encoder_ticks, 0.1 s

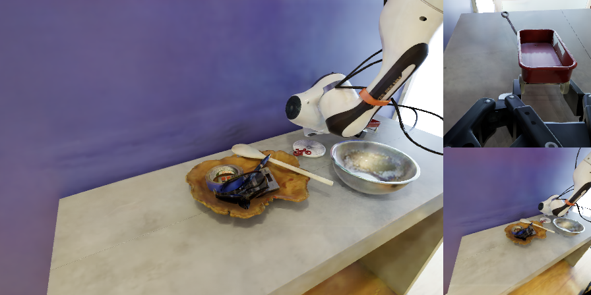R joints 22 60 -7 -88 -54 103 -29, 584 -46 22, -9 -90 -44, -99 12 -3, 49. Camera 166 753 424, 74 -42 -52, -51 -86 -3
2297,2733,1970,1046,1439,3221,1716,49

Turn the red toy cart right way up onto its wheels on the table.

2294,2748,1981,1068,1470,3194,1706,8
